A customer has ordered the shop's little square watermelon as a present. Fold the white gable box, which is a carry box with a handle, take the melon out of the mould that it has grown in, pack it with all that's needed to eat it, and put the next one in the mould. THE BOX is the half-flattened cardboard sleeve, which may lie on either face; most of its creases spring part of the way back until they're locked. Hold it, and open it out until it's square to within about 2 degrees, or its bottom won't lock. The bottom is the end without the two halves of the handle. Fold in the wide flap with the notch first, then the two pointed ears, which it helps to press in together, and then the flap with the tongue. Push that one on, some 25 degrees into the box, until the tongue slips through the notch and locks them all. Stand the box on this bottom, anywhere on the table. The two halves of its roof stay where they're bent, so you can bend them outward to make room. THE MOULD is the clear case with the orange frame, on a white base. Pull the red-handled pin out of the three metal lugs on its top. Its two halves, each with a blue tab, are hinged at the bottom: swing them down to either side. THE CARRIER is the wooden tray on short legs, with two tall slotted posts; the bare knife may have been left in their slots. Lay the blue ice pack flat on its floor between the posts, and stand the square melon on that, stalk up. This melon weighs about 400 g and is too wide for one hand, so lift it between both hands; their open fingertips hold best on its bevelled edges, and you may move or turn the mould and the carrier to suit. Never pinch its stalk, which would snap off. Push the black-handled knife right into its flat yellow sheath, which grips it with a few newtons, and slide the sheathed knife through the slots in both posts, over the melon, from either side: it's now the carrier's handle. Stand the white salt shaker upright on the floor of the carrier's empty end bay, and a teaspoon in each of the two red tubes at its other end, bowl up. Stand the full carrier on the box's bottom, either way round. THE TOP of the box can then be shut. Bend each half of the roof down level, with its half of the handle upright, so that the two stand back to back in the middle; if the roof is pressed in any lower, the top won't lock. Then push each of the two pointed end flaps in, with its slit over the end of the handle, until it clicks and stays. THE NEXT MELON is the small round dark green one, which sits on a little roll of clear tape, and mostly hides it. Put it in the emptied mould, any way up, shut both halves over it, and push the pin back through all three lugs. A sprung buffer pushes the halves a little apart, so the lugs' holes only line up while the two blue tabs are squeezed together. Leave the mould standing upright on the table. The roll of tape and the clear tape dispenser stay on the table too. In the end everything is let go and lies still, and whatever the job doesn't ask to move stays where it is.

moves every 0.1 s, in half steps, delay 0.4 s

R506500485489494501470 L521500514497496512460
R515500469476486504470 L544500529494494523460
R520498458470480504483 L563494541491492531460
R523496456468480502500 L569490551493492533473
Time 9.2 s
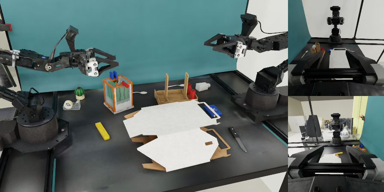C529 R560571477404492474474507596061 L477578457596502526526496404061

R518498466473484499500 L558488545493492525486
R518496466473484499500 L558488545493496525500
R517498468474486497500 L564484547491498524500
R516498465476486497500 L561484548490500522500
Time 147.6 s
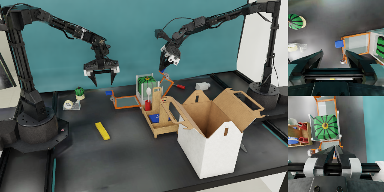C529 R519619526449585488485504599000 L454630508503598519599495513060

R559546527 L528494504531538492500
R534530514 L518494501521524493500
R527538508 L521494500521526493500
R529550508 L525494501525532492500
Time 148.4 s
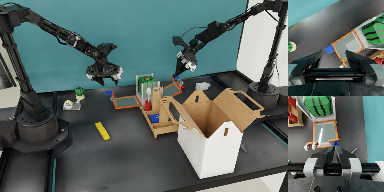C529 R539631534447584490485502599000 L462630510524586546595489471060

R506522500 L535494500528538489500
R501486496497500497540 L536496498526538489500
R497456495499500498540 L531500500526538489500
R489438495511500499540 L529502502527536487500
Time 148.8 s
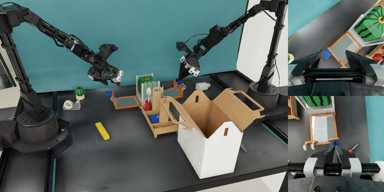C529 R543637536446584491486502599000 L466630510536578552588490454060

R479434492523500498530 L530498504524532482500
R469456483535498500517 L530498504522532481500
R460476478545496504506 L531502502521534483500
R458492478544496512500 L531500502520536481500
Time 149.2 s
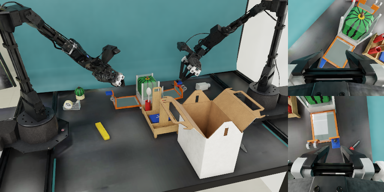C529 R545633536448585492488503599044 L473629510554567551572495431060

R460496474543496518500 L531500500521536479500
R460496474536494527500 L531498500519536476500
R459498470532490534500 L532494503518534474500
R463496477519490535500 L537498510516530473500
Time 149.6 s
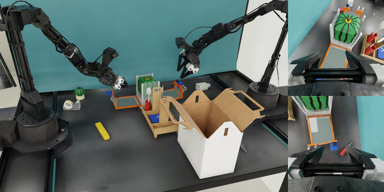C529 R540628534448584512489480597060 L480629510571554546556496417060

R469500477507492527500 L526496511513518483500
R466506472500484529500 L526502511511516482500
R464506467493478531500 L529512516510510488500
R464506465484476533500 L532524519507504491500
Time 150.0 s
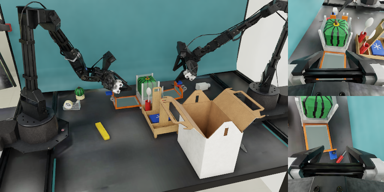C529 R535627531435572525493462592060 L485630509585541534539497408060

R469506470477476531500 L522512519504500495500
R472508473472476527500 L514498508504500495500
R475510472469476522500 L509490507504500495500
R475506472465474519500 L506488508505500495500
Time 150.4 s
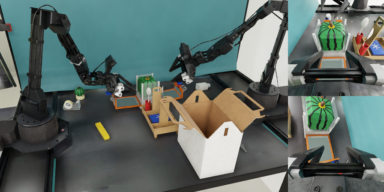C529 R529626527419557517495464593060 L490635510590533528530499405060

R474502476464474517500 L507488506
R472498480465474515500 L507488506
R471508479470474512500 L505490505
R471514479474478509500 L503494503
